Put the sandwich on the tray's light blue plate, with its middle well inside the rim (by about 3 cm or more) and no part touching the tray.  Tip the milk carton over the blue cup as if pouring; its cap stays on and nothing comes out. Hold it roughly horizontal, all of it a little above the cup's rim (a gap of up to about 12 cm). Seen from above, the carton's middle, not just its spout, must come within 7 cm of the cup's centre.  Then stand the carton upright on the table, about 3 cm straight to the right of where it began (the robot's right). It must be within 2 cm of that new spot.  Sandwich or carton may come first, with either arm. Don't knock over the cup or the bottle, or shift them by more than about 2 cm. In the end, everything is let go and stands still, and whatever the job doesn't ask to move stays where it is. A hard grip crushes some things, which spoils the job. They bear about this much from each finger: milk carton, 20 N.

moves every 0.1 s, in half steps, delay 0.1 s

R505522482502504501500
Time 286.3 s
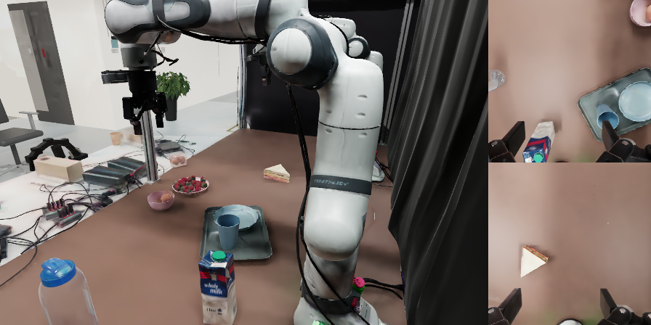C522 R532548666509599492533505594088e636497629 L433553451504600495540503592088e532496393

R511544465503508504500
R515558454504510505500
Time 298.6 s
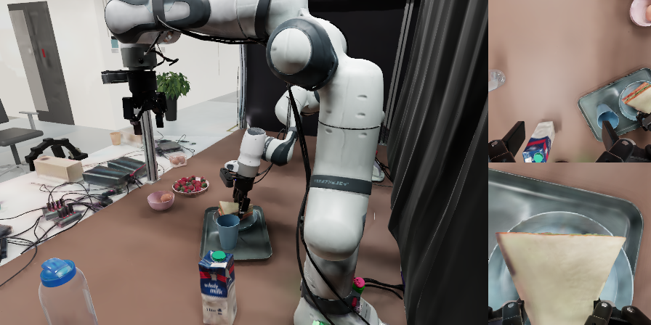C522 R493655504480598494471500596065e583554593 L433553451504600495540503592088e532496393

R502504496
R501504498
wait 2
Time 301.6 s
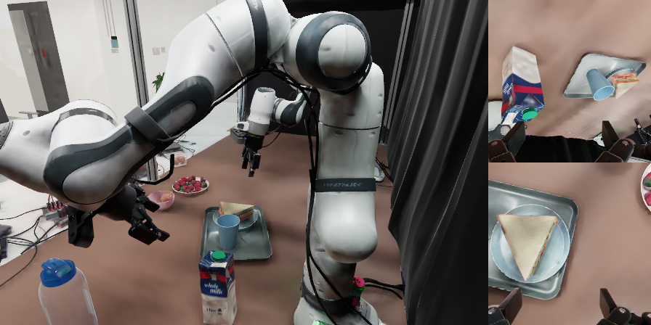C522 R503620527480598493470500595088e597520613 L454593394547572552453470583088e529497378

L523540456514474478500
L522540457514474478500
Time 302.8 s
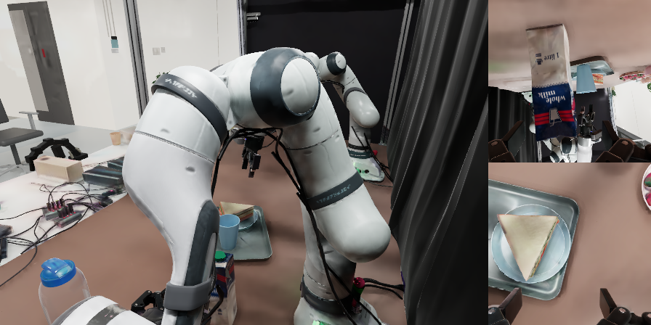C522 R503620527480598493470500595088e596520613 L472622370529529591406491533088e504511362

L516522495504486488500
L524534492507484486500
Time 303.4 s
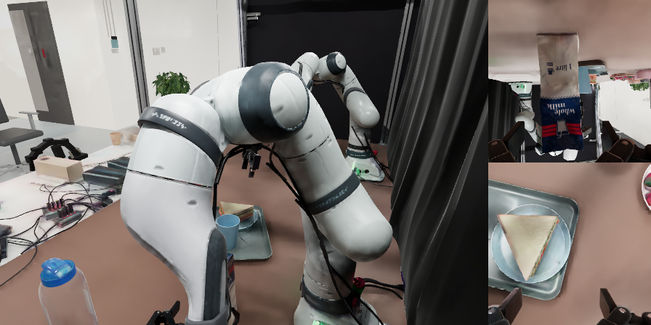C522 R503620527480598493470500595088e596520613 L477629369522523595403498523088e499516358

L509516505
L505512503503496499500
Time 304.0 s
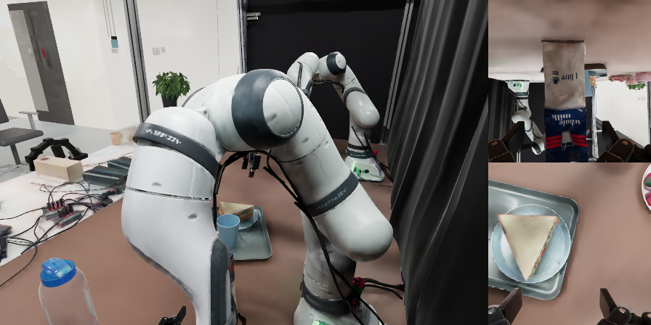C522 R503620527480598493470500595088e596520613 L479633370519521596402500520088e498518357

hold
hold
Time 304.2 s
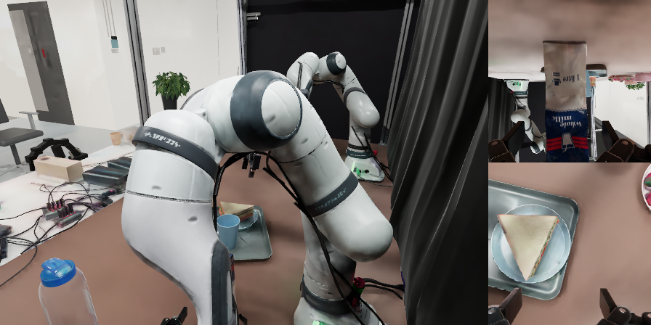C522 R503620527480598493470500595088e596520613 L480633370519520596402500519088e497519357

hold
L502506526
L508514554
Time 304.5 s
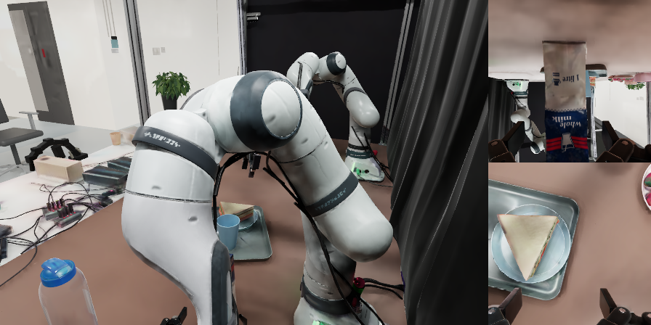C522 R503620527480598493470500595088e596520613 L480633371519520596402500519088e497518357

L514518573
L514516568497502501500
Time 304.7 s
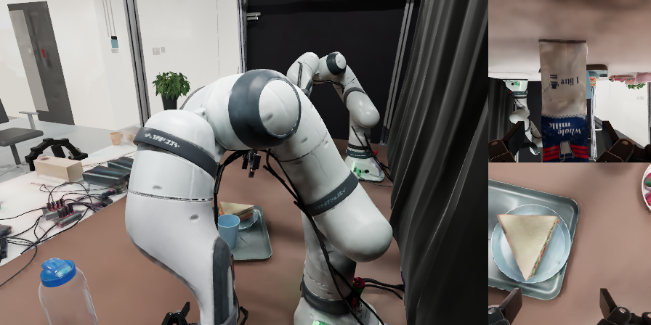C522 R503620527480598493470500595088e596520613 L481636379519520596402501519088e497517359

L512512560
L512512560
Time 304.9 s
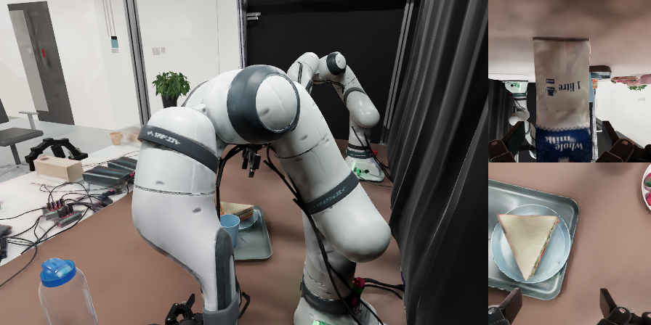C522 R503620527480598493470500595088e596520613 L482637385520521596402501520088e498516362

L512514558
L513512554
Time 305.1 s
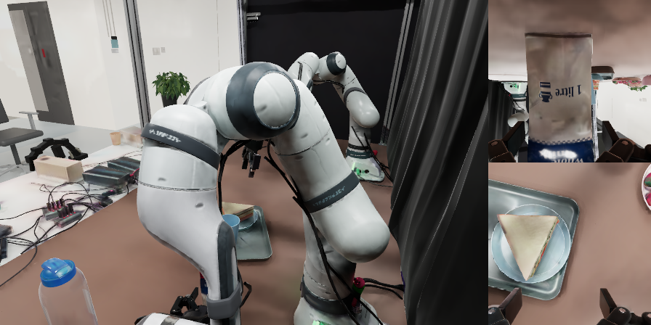C522 R503620527480598493470500595088e596520613 L483638390520521596402501520088e498515364

L505506530499500502476
L502500510499500502476
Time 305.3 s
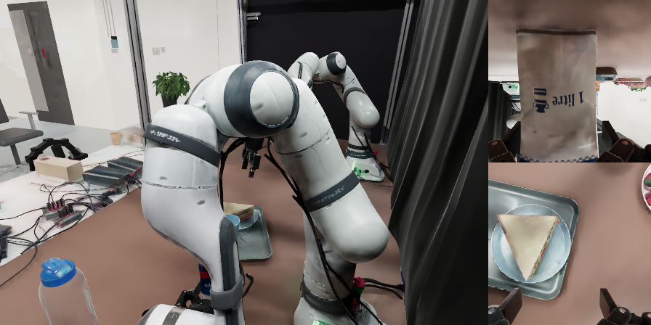C522 R503620527480598493470500595088e596520613 L484639396520521596402500520086e498515365

L500498496500498500478
L501498498501498498489
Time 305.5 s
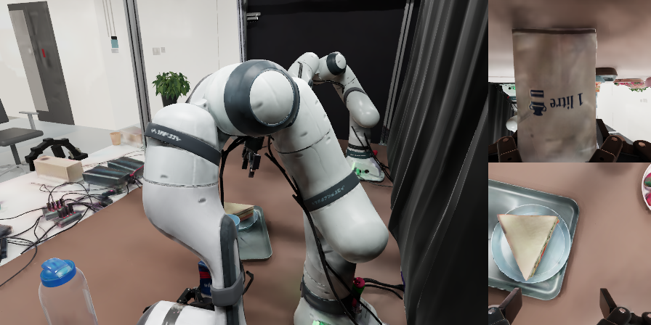C522 R503620527480598493470500595088e596520613 L484639395520521596402500520070e498515366

hold
hold
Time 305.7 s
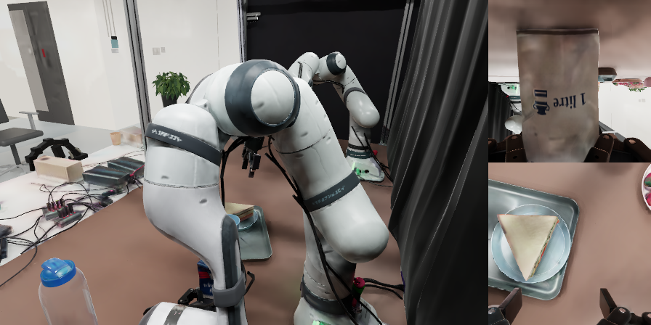C522 R503620527480598493470500595088e596520613 L484639395519521596402501520064e498514365

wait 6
L500470500
L500440500
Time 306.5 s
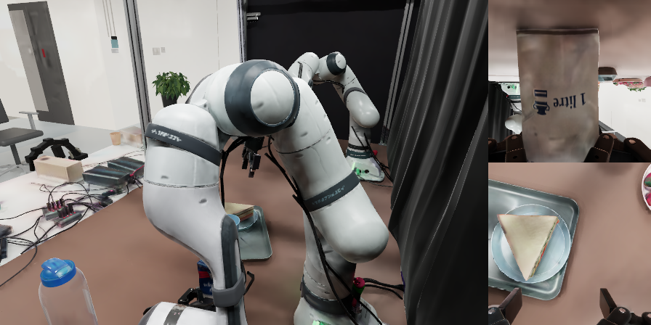C522 R503620527480598493470500595088e596520613 L484638395519521596402501519064e499514366

L503420499
L504424500
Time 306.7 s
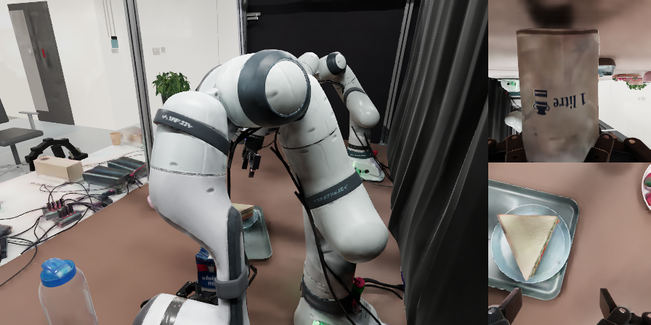C522 R503620527480598493470500595088e596520613 L484631395519520596402501519064e504510366

L506460501
L504490502
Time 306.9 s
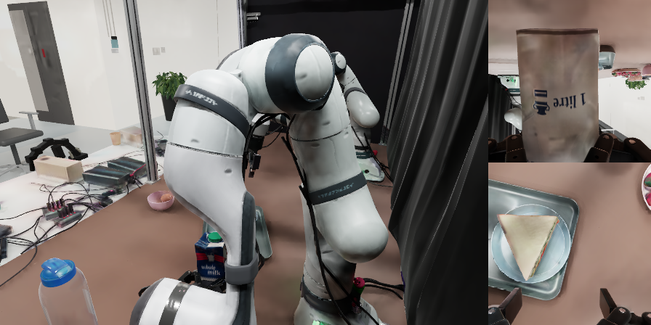C522 R503620527480598493470500595088e596520613 L484623395519521596402500519064e511505367

L505506503
L504504502
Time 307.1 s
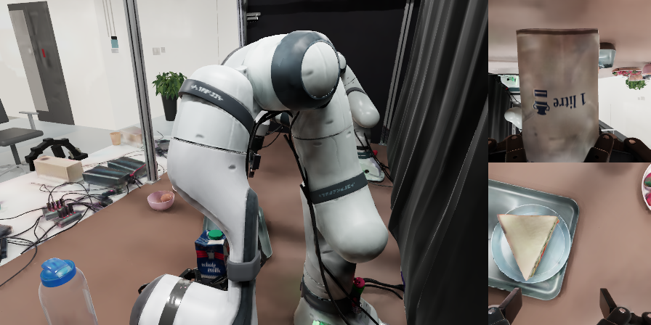C522 R503620527480598493470500595088e596520613 L484624395519520596402501520064e512505367

hold
hold
